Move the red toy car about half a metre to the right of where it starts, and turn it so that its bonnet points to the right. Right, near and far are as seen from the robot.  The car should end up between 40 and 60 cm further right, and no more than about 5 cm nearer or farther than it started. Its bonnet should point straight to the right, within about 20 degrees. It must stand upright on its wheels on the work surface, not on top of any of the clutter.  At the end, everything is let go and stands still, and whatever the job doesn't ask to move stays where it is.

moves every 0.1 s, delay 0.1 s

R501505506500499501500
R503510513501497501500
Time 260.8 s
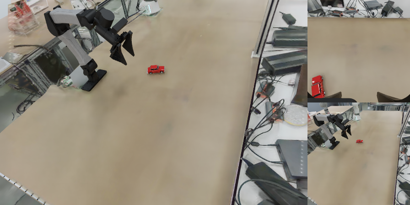C547 R450628443568567470459500409074

R505519524501494502500
R505528532502492504500
R502531529502494505500
R502532529502493506500
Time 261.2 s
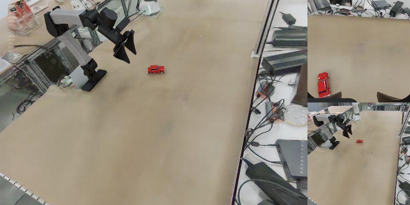C547 R453632451570568476467500406074

R503531529502493505500
R504531531502492505500
R504533533502491506500
R505535533502491506500
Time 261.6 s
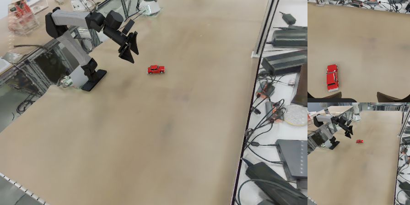C547 R454639461569571484477501403074

R505536531501492507500
R505540532501492508500
R504538530501492508500
R503535527501493507500
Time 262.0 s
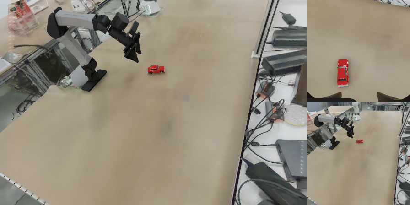C547 R457647472567574493489501401074

R501527517501496505500
R500524514500498504500
R499523513500498504500
R499524514500498505500
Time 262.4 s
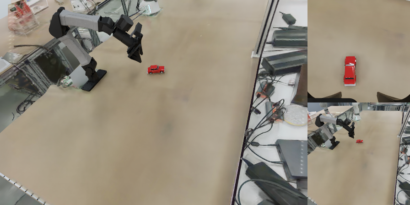C547 R459652478566575498496501400074

R498524512500498506500
R497523509500499505500
R495520505500500505500
R495519505500500505500
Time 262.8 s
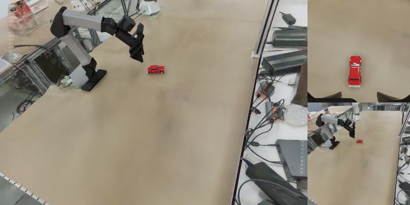C547 R460654482565576501499501400074

R495519505500500505500
R496520507500500505500
R495521507499500505500
R494520505499500505500
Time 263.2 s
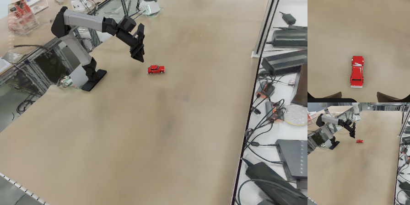C547 R460656484565576502501502400074

R493518502499501505500
R494516500499501505500
R494516499500501505500
R494516500500501505500
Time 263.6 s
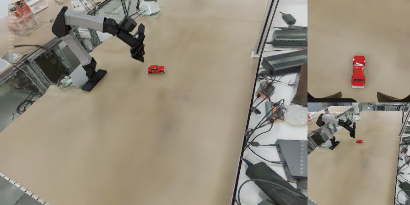C547 R461657485564577502501501400074

R494515500500501504500
R494513500500501504500
R495508500
R498503500
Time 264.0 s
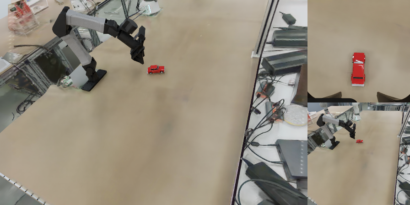C547 R459660485562579502501502400074

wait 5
R504506500
R509510501
R519521501500502500500
R528526502500503499500
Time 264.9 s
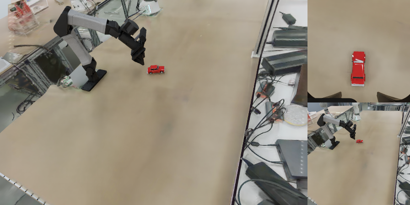C547 R460663485560580501500501400074

R524518502500502497500
R527517502500502496500
R532516501500502494500
R530513501500502494500
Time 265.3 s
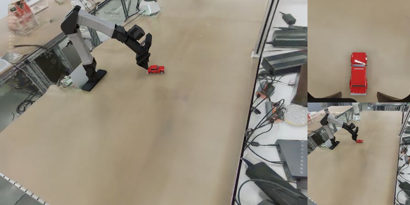C547 R465672485558582499498501400074

R529514500500501495500
R531509500501501493500
R530505500501500493500
R527501500501500493500
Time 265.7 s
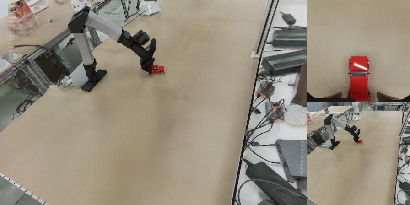C547 R469681485556583498497500400074

R524493500501500493500
R523489500501500493500
R521489500501500493500
R518491500501500494500
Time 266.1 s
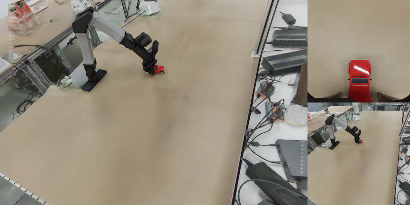C547 R472683486558582499497500400074

R515492499501500495500
R514493499501500496500
R513492499500500496500
R513492500501500496500
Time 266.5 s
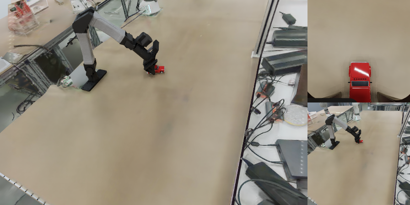C547 R473683486559581499497500400074

R513491499501500496460
R513491499501500496460
R512492500500500496460
R508495500500500497461
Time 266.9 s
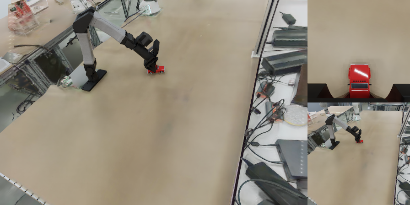C547 R475682486560580499497501400038

R505496499500500498464
R504496499500500499464
R504496499500500499464
R502493499
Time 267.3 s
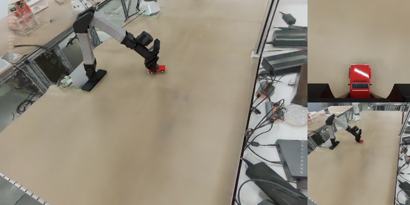C547 R476682486561579499497501400036

R499490499
R498483499
R497475499
R495472499
